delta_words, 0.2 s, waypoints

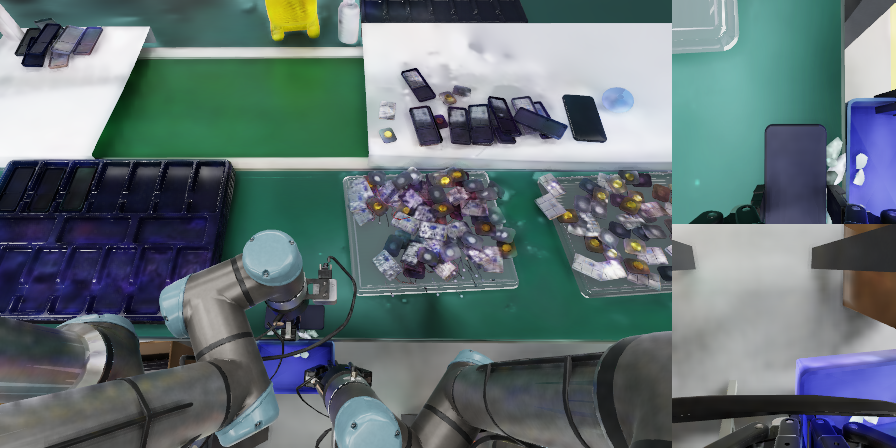R -6 777 67, -16 93 34, -99 -17 1, 7. L -85 748 166, 0 100 -4, -1 -4 -100, 54. Camera 763, 0 89 46, 100 0 0

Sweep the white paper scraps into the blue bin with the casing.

R right 0 tipaway 0 close 7 L near 25 tipaway 1 open 1
